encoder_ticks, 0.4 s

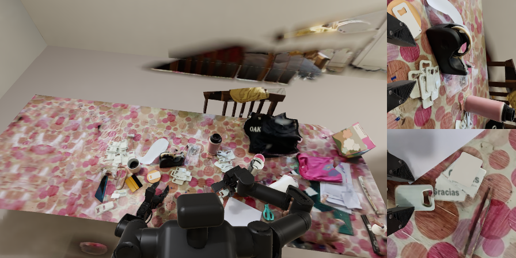R joints 135 -120 -107 -124 26 35 83, 338 -212 38, -7 -2 -100, 88 46 -7, 41. L joints 42 24 1 -141 14 29 -7, 351 179 96, 82 -34 -45, -39 -92 0, 56. Camera -97 33 1333, 57 -3 -82, 0 -100 3
3583,681,825,640,2348,2451,2992,41,2527,2322,2064,446,2203,2380,1968,56

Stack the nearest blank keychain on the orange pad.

3448,520,896,720,2326,2371,3034,28,2462,2346,1903,423,2132,2418,1980,56
